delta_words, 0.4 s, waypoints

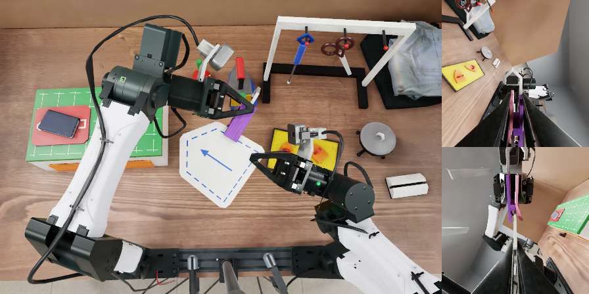R 65 577 170, -92 -31 24, -18 88 43, 4. L 45 528 253, 96 26 -12, 19 -88 -43, 15. Camera 903, 0 95 32, 100 0 0

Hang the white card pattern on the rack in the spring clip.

R right 0 tipaway 0 close 4 L left 5 away 2 ccw 1 close 15
